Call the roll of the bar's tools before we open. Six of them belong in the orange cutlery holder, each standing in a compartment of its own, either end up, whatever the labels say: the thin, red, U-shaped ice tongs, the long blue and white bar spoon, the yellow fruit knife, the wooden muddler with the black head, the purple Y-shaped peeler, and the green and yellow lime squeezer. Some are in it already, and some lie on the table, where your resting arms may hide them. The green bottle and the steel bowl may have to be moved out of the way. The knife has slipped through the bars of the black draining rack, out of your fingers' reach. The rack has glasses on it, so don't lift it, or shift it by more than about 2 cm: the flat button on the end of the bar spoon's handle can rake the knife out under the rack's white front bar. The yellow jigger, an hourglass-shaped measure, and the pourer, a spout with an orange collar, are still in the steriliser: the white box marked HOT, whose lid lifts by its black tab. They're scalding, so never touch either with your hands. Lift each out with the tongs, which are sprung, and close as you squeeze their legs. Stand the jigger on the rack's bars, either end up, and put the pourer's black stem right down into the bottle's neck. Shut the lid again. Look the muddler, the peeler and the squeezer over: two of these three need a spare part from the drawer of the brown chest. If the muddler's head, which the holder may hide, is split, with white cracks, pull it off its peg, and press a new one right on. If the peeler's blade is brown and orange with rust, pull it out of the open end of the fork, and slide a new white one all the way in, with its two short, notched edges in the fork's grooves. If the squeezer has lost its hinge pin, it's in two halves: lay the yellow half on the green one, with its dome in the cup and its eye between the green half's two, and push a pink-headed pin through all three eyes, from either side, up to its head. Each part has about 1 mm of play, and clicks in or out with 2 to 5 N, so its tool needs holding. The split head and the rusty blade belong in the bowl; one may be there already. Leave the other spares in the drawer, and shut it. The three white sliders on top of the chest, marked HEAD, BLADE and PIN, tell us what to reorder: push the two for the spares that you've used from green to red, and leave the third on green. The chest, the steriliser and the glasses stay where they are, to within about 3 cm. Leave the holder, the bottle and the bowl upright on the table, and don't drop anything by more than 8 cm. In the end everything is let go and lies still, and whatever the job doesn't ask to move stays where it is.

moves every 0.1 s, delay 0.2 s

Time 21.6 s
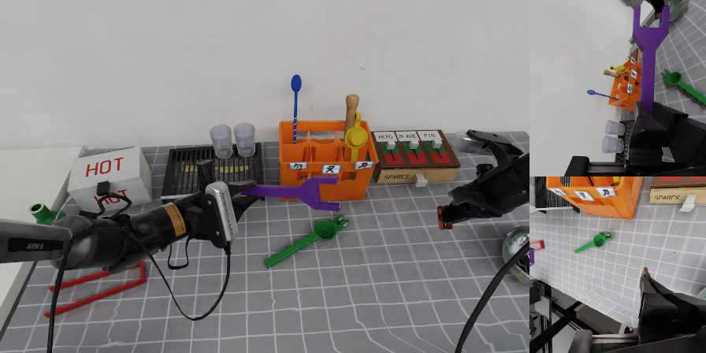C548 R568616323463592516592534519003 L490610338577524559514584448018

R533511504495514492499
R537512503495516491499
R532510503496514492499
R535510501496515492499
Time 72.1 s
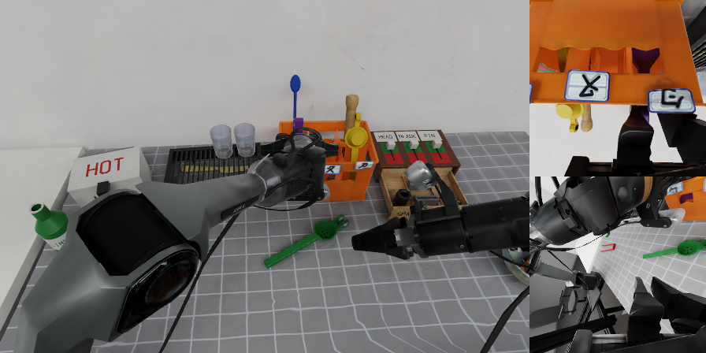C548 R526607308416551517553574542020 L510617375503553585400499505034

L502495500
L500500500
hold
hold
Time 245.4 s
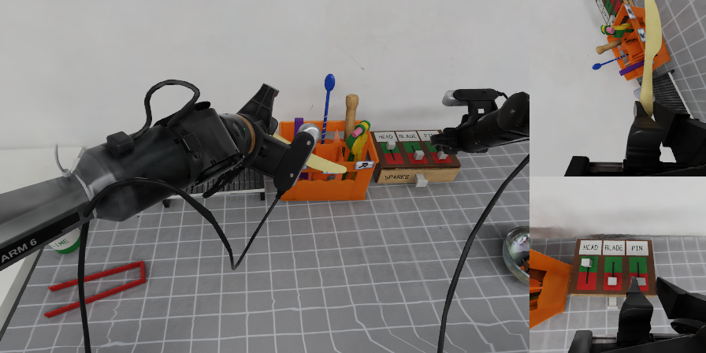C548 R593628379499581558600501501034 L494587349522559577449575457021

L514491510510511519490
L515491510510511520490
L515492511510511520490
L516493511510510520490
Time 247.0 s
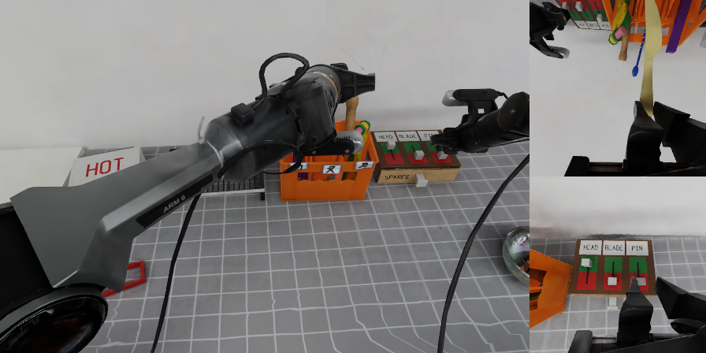C548 R593628379499581558600501501034 L520573365527537589404518522021

L508505508503502509490
L507505508503502508490
L504505506502501506490
L504505505502501506490
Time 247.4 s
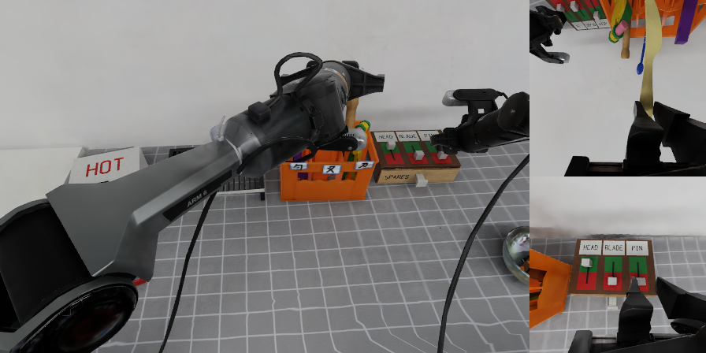C548 R593628379499581558600501501034 L524573368528535590404509527021

L505505505502501506490
L506505506502501507490
L504505504502501505490
L501505503501500504490
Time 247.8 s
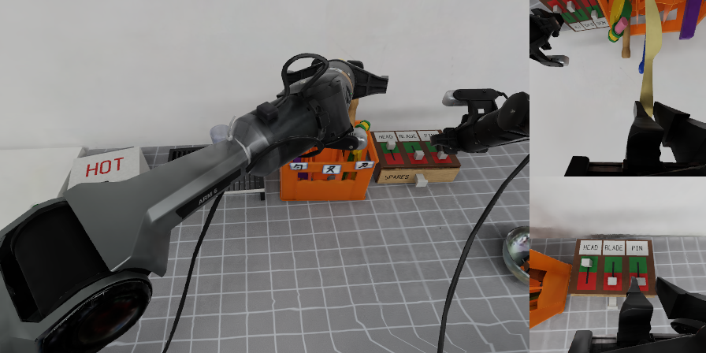C548 R593628379499581558600501501034 L526573370528533590404504529021

L499505501
L499505501
L499506501
L500506501
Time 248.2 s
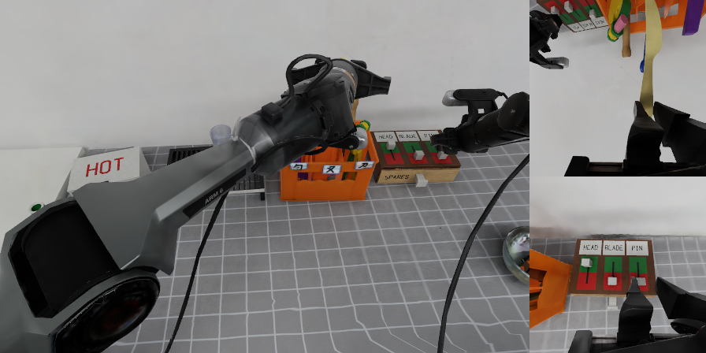C548 R593628379499581558600501501034 L527573370529533590405501530021

L500505501
L499504501
L498502501
hold
hold
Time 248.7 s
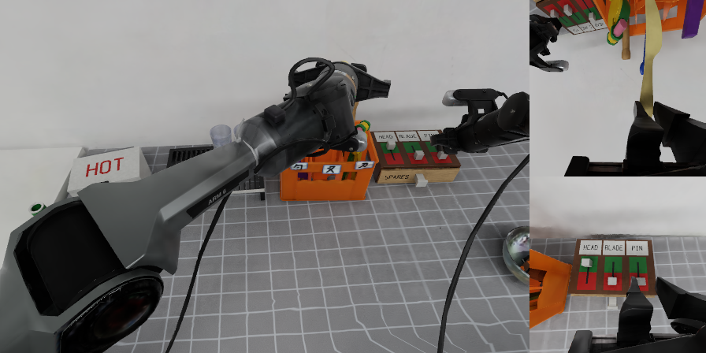C548 R593628379499581558600501501034 L527575371528533590404500530021

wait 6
L500505500
L500511500
L500526500
L501537500
L502529500
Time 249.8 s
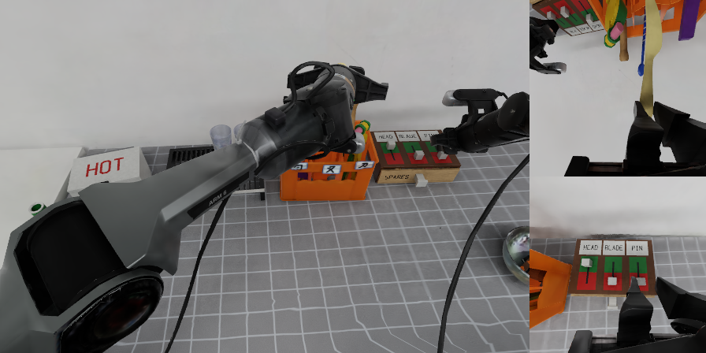C548 R593628379499581558600501501034 L526577371526533590404499528021

L502529501
L502531503499501498490
L502524502
L502522504496501499490
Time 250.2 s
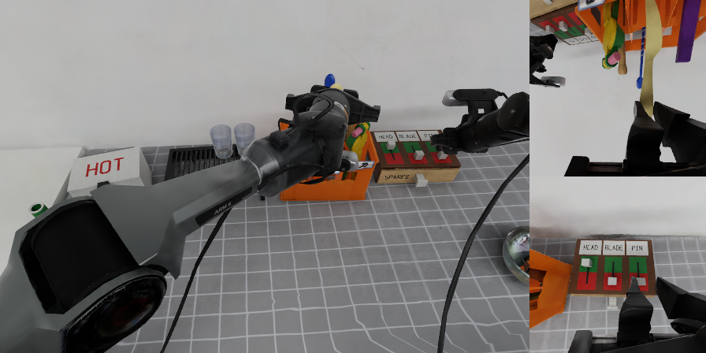C548 R593628379499581558600501501034 L526586371527533591404499529021

L501520506495501500490
L500520508494501500490
L500519510493501499490
L500513507494501498490
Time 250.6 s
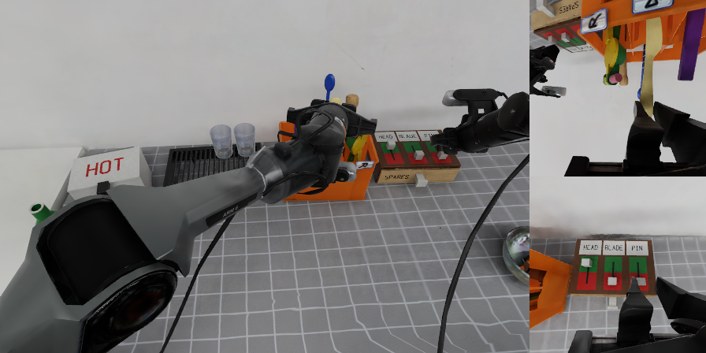C548 R593628379499581558600501501034 L526594372527536589404500529021

L501510507494501498490
L502509506495500498490
L502508506495500499490
L501508506496500499490
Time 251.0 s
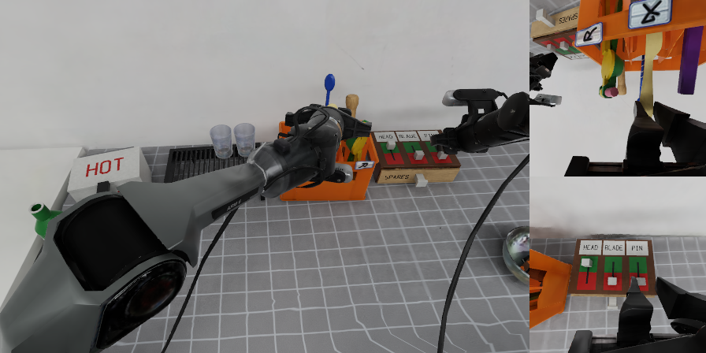C548 R593628379499581558600501501034 L526599374527541587404502529021

L500508506496501499490
L499508506496500499490
L500508506496500499490
L501505505497500498490
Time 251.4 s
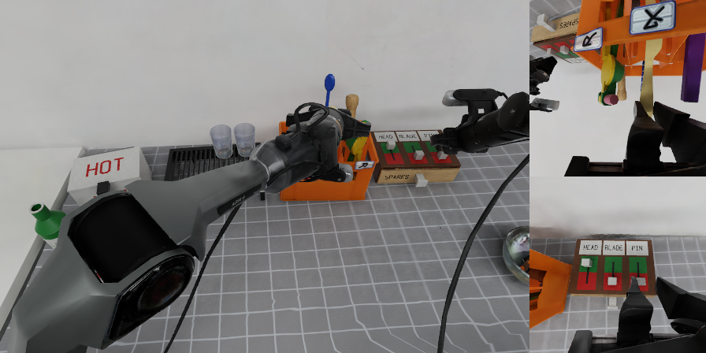C548 R593628379499581558600501501034 L526601376527545585404502529021

L501503503498500498490
L500501502
hold
hold
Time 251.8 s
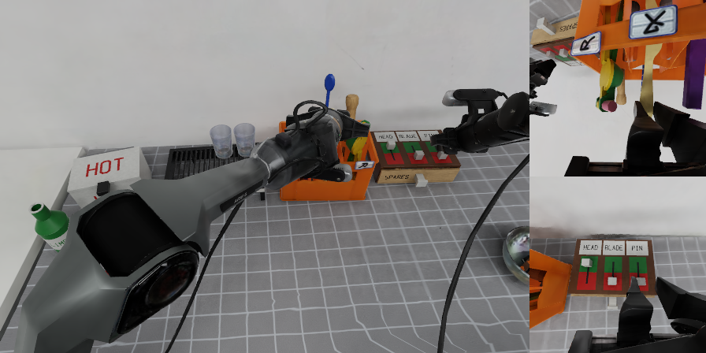C548 R593628379499581558600501501034 L526603376527548584404503529021

hold
hold
hold
hold
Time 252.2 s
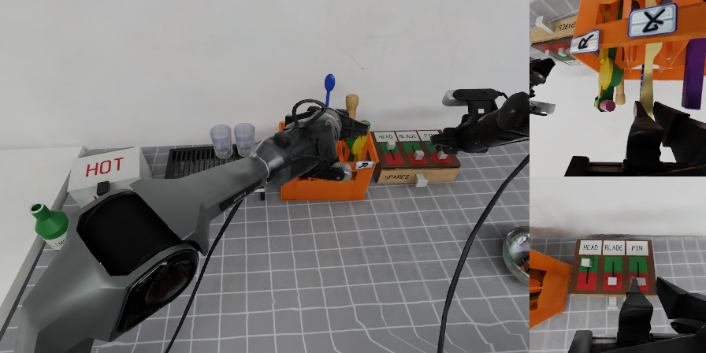C548 R593628379499581558600501501034 L526603377527548584404504528021

L501500500500501500517
L501500500500501500517
L500500500500500500513
hold
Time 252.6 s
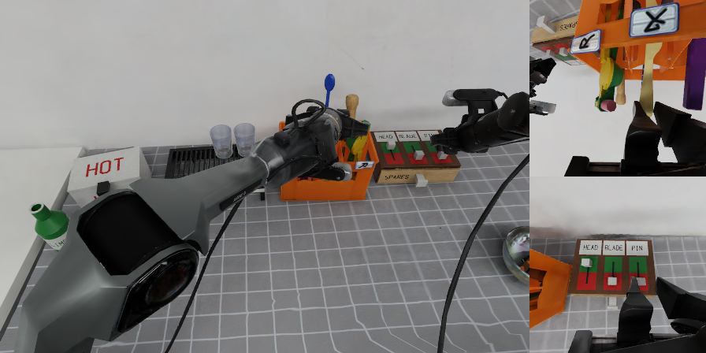C548 R593628379499581558600501501034 L526603377528548583404505529029

hold
hold
L499495493
L498490487
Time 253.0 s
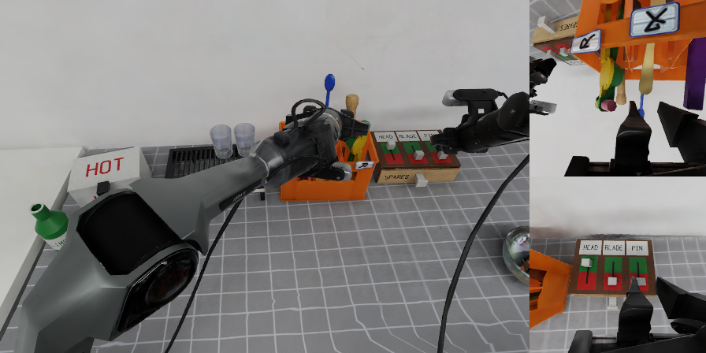C548 R593628379499581558600501501034 L526603377528548583404505529037

L492482478499499499500
L486475471498498498500
L479480478496494494500
L473488488494490491500
L469500497492487488500
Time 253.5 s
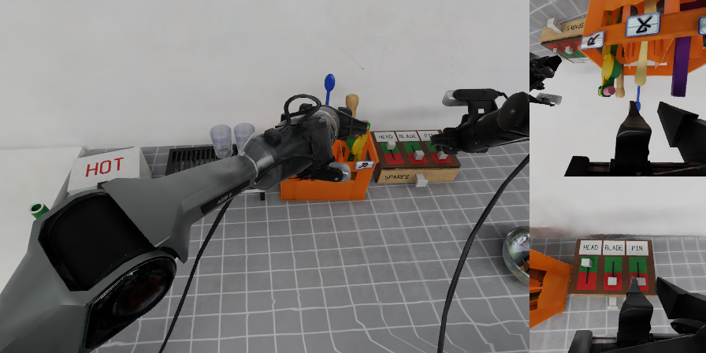C548 R593628379499581558600501501034 L523598371528548583404507528037

L465507504491485486500
L463509506490484485500
L464509506490484484500
L466508505491484484507
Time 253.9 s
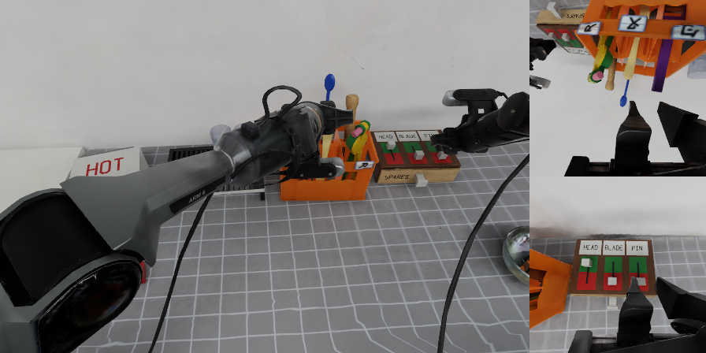C548 R593628379499581558600501501034 L515596371524551583403521515037

L467507504492484483507
L468507503492484483500
L469507503492484483500
L470506502493484483500
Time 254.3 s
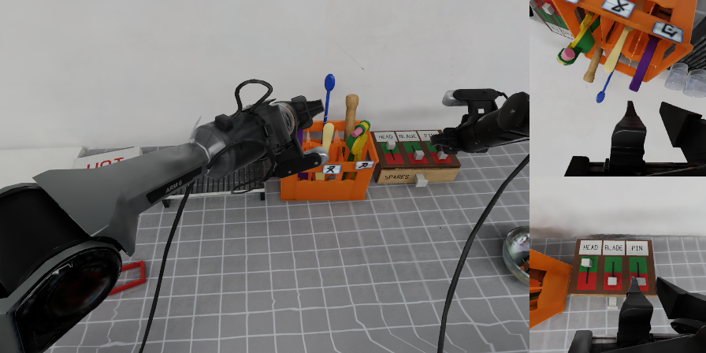C548 R593628379499581558600501501034 L503599373517555582407537495043

L470506501493484482500
L470506500494484482500
L470506500494484483500
L471506499494484483500
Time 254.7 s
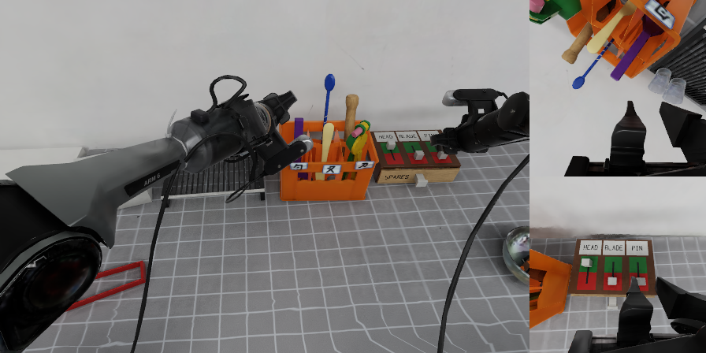C548 R593628379499581558600501501034 L493601375512559580418551475043

L472506499494483483500
L472506498495483482500
L472506497495483482500
L471507496495483482500
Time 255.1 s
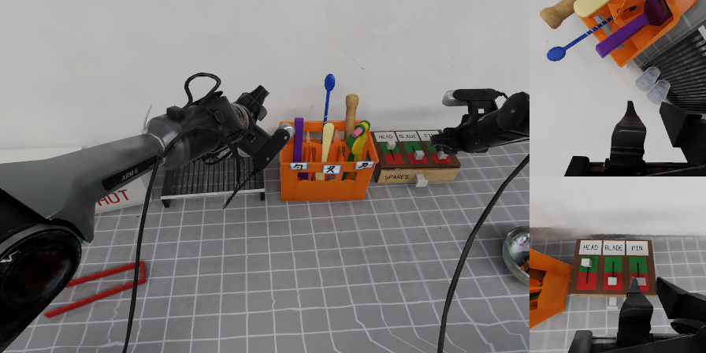C548 R593628379499581558600501501034 L483604375508562578434562457043

L472506496495483482500
L473506495496483482500
L474505495496483483500
L474505495496482483500
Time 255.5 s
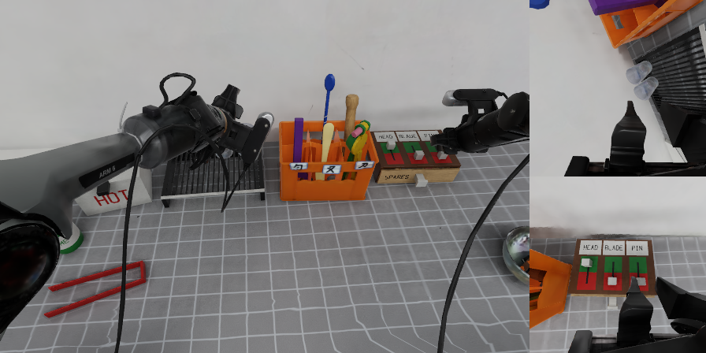C548 R593628379499581558600501501034 L473606375504565576456569443043

L474505494496482483500
L473506493497482483500
L473507492497482483500
L474506492497482483500
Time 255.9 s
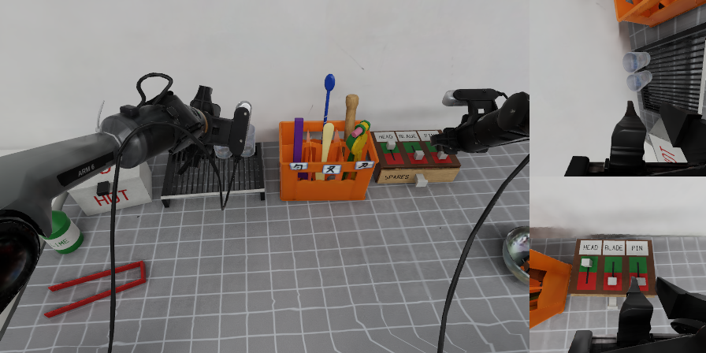C548 R593628379499581558600501501034 L464608374500568574480572434043

L475505492497482483500
L476505492498481483500
L476505491498481483500
L476506490499481483500
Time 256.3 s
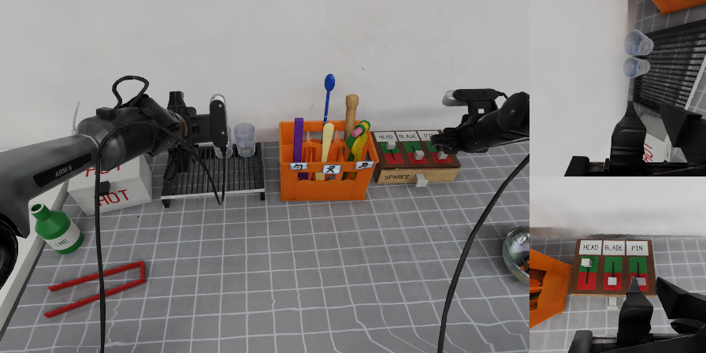C548 R593628379499581558600501501034 L454610372497570571507571430043

L477505490499482483500
L478505490499481483500
L478505490499481483500
L478505489499481483500
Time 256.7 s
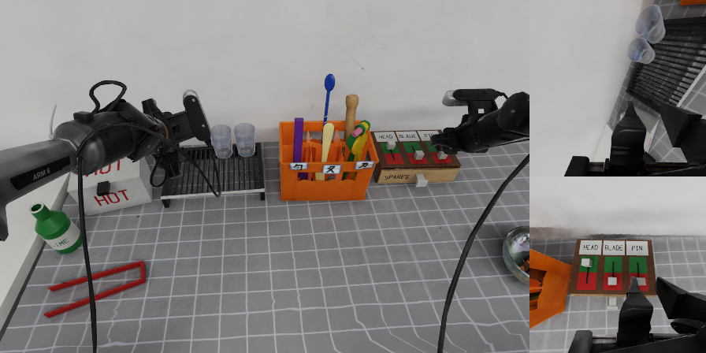C548 R593628379499581558600501501034 L446612370494573569533566433043

L478505489500481484500
L478505488500481484500
L479505488500481484500
L480505488500481484500
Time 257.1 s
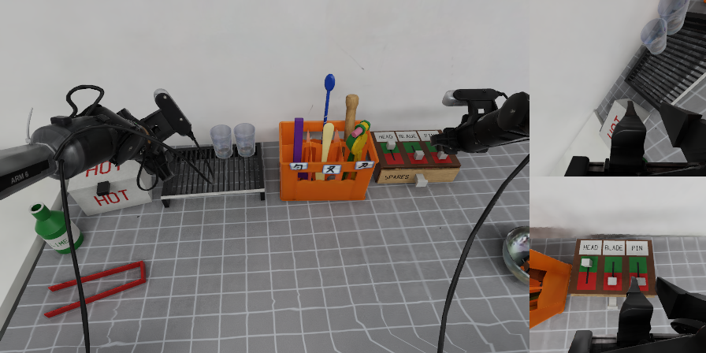C548 R593628379499581558600501501034 L438614366491575566556558441043

L480505488501481484500
L480505487501480484500
L480504487501480484500
L481504487501480484500
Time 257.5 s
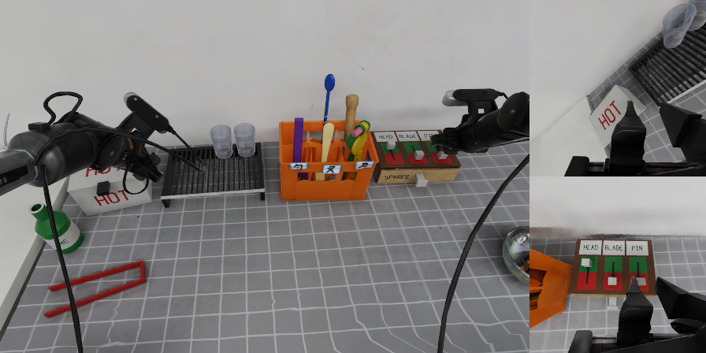C548 R593628379499581558600501501034 L430616363489576564576548456043

L482504487501481484500
L482505486501480485500
L482505486502480485500
L483505485502480485500
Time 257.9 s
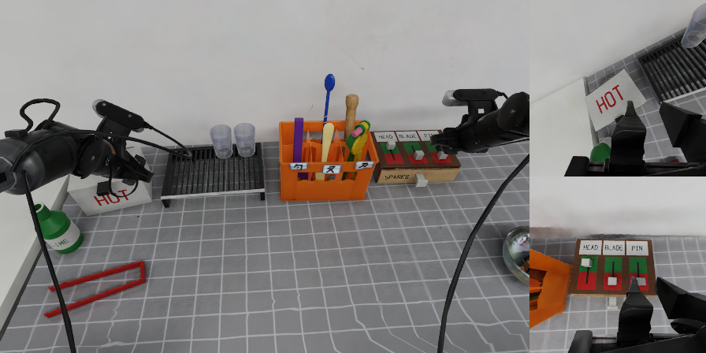C548 R593628379499581558600501501034 L423617359487578561590535474043

L483505485502480485500
L484504486502481486500
L486503487502482487500
L490502489502486490500
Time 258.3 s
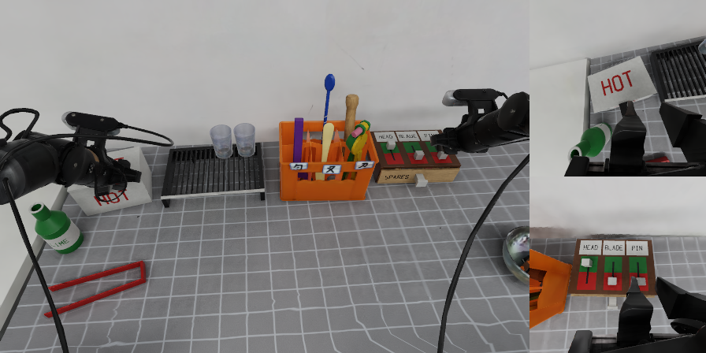C548 R593628379499581558600501501034 L417619354486580559598521496043

L492502491502488491500
L494502492502490493500
L494502493502491493500
L495502493502491493500
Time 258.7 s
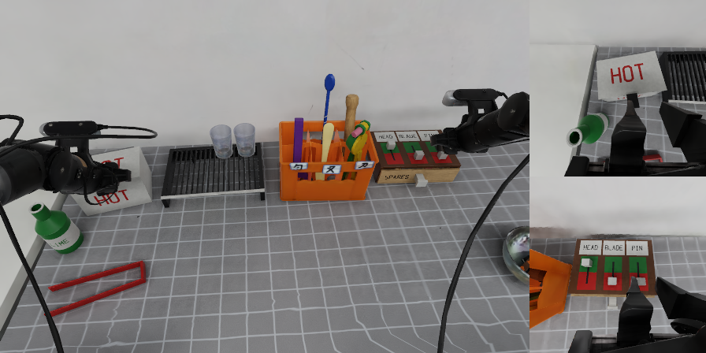C548 R593628379499581558600501501034 L413620351485581557599511511043

L496501494501493495500
L497501494501493495500
L496501493501493495500
L497502494501495496500
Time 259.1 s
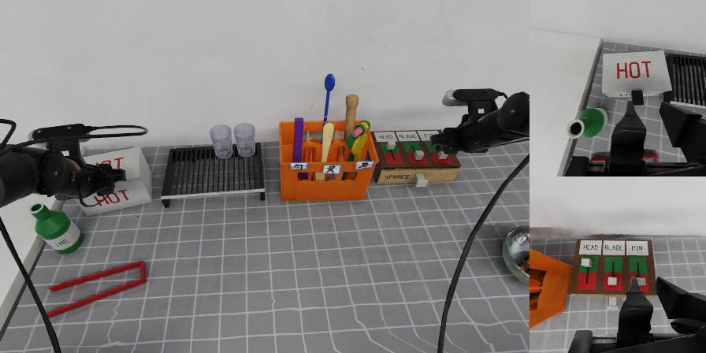C548 R593628379499581558600501501034 L411620350484581557598505520043

L499501495501497497500
L501501497
L501500498
hold
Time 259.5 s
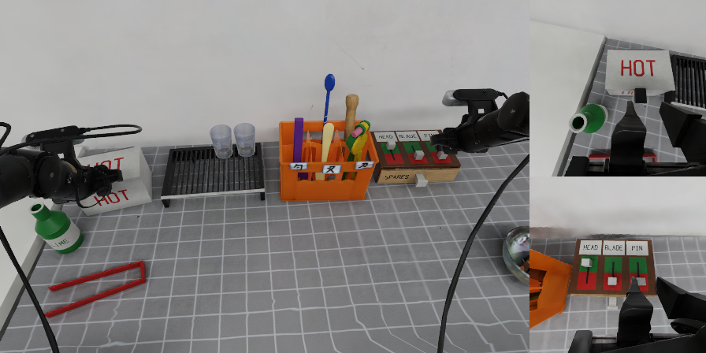C548 R593628379499581558600501501034 L410621349484581556597502524043

hold
hold
hold
hold
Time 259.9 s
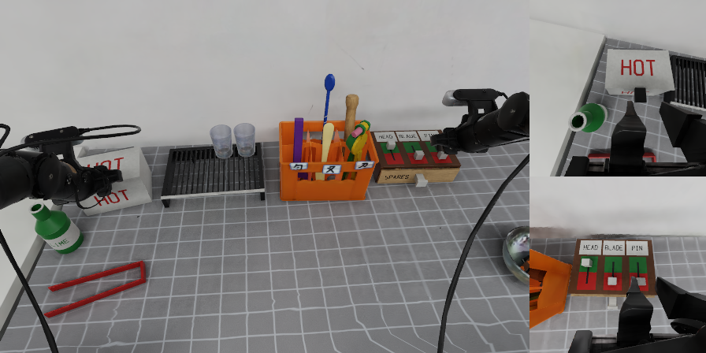C548 R593628379499581558600501501034 L410621348484581557597502525043

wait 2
L499506504
L498512507
L498512506
L498514507
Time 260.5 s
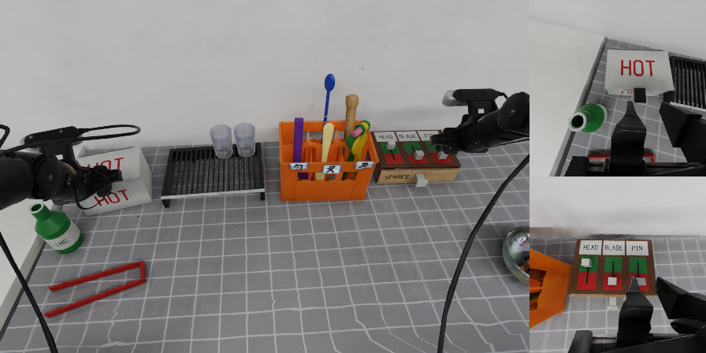C548 R593628379499581558600501501034 L410621349485580557597501525043

L497514507
L497514507
L497512507
L498510507
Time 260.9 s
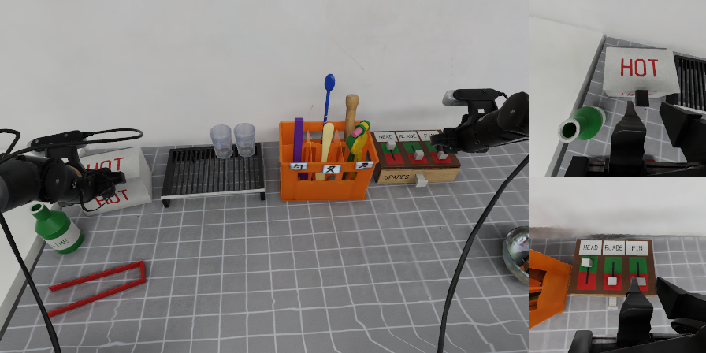C548 R593628379499581558600501501034 L410625350485581557597500525043

L498507506
L498506506
L498507507
L498506508
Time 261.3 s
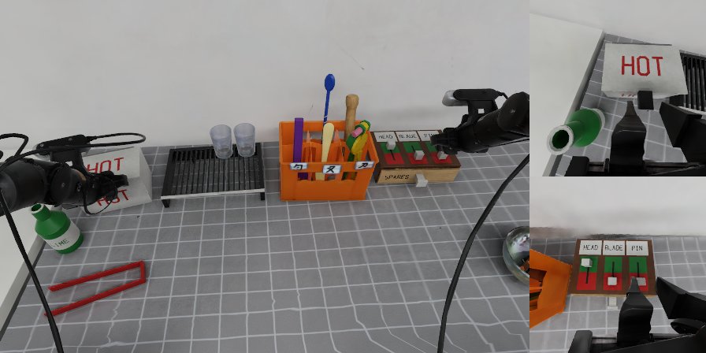C548 R593628379499581558600501501034 L409628351485581557597500525043

L498504506
L498502505
L499501504
L499501504
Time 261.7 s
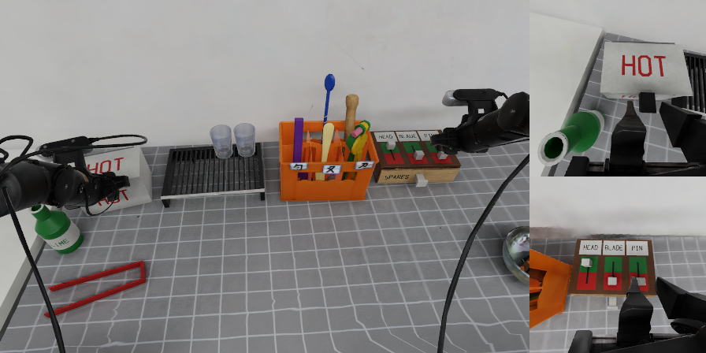C548 R593628379499581558600501501034 L409630352485581557597500525043

L499500504
L499500503
L499501502
hold
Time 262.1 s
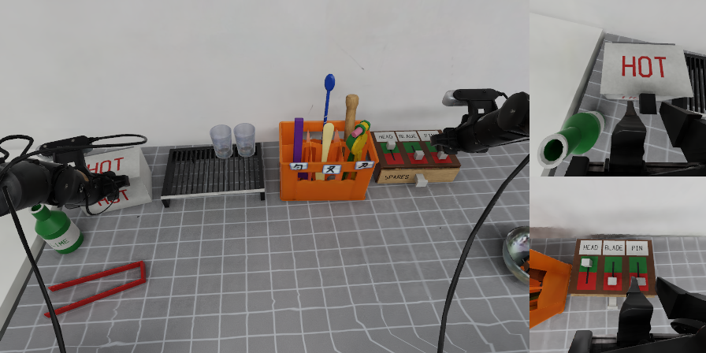C548 R593628379499581558600501501034 L409630353485581557597501525043

hold
L500500501500499500474
L500499500500499500474
L500499500500499500487
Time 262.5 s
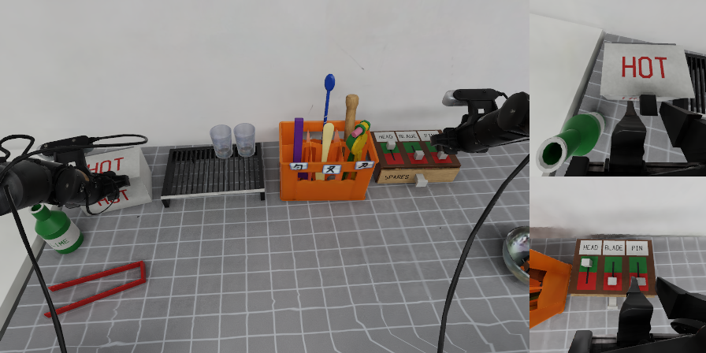C548 R593628379499581558600501501034 L409630353484581557597501525037

hold
hold
hold
L500500500499500500506
